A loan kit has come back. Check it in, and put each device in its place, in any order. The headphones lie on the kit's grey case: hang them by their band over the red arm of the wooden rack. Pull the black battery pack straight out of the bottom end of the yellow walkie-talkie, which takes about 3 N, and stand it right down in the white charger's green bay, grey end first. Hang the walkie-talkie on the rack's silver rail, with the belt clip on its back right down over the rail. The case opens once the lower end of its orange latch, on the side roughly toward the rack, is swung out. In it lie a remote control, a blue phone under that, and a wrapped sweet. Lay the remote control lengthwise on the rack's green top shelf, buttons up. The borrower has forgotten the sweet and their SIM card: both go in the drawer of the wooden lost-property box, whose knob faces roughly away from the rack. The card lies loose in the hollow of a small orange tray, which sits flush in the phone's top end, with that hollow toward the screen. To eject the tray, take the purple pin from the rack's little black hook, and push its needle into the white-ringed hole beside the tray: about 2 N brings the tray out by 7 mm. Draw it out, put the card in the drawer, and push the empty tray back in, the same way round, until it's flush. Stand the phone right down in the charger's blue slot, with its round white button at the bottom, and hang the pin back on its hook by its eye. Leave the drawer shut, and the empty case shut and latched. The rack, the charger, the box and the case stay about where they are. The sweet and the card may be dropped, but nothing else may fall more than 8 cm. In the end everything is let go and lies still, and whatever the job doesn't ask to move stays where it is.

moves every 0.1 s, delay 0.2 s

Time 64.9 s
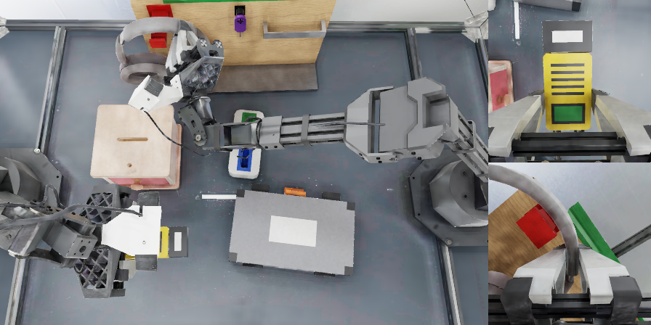C573 R471645362477485596555417501008 L459652263534594499501499400046

R500502500
hold
hold
hold
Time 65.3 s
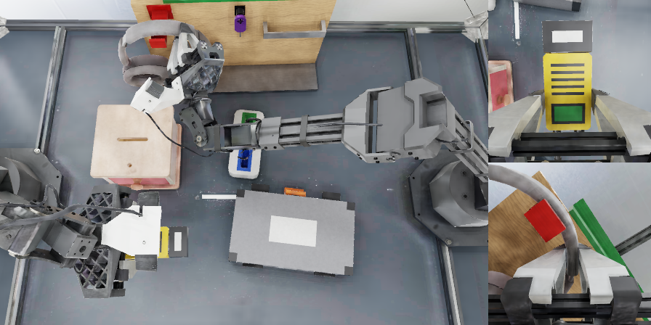C573 R472646362477486596555416501008 L459652263534594499501499400046

R500500500500500500521
R500500500500500500521
R500500500500500500516
hold
R504503486
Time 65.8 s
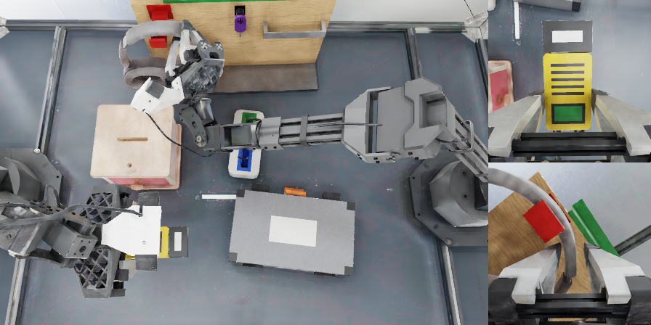C573 R472646362477485596555416500027 L459652263534594499501499400046

R507504471498499500500
R508503458498498501500
R504496463499497502500
R507488466493494505500
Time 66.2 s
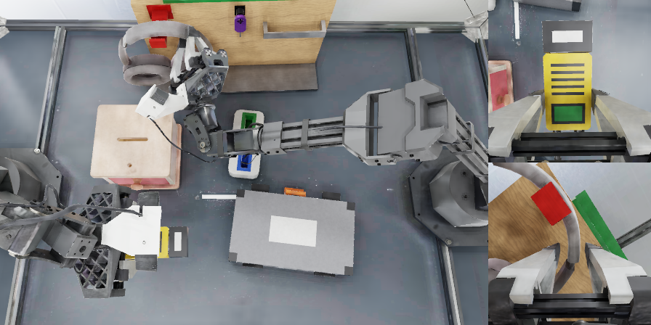C573 R474649356477487597554416501027 L459652263534594499501499400046

R514481468487491508500
R511482477490493507500
R510482479489491506500
R511483481485490507500
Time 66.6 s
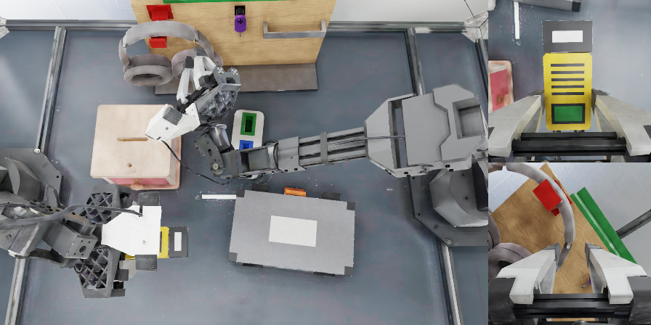C573 R478645346471494595559420513027 L459652263534594499501499400046

R513477479482488509500
R513477476482487509500
R512479470482487509500
R512480466481487509500
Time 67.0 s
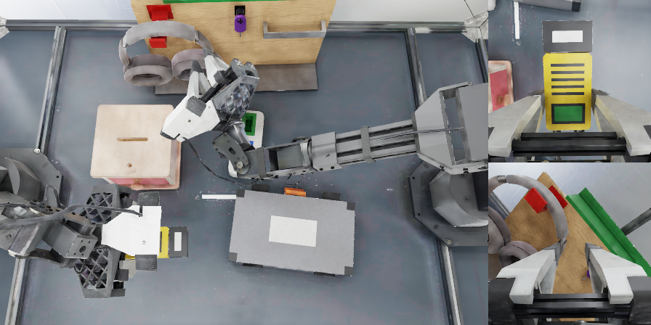C573 R482640341459509591563430535027 L459652263534594499501499400046

R512482461482487509507
R511484458483487508507
R508489468488490505505
R506491467489491505507 L507493507497505499490
